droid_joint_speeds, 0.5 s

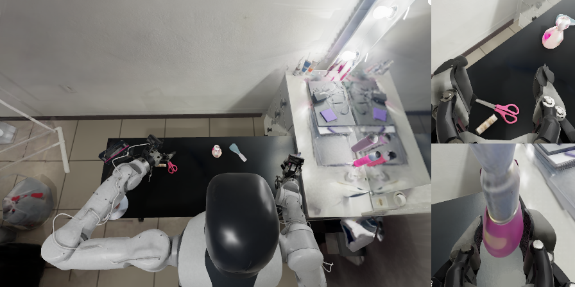R joints -113 -67 95 -134 -76 31 32, 397 -365 163, 89 -31 -32, -32 -95 2, 43. L joints 5 1 9 -118 14 -11 -7, 441 270 232, 68 -57 -47, -64 -77 0, 70. Camera 67 42 1259, 36 -1 -93, -2 -100 0

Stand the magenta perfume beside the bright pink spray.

[0.10, -0.07, 0.47, 0.20, 0.07, 0.12, 0.12, 1.00, 0.00, 0.00, 0.00, 0.00, 0.00, 0.00, 0.00, 0.41]
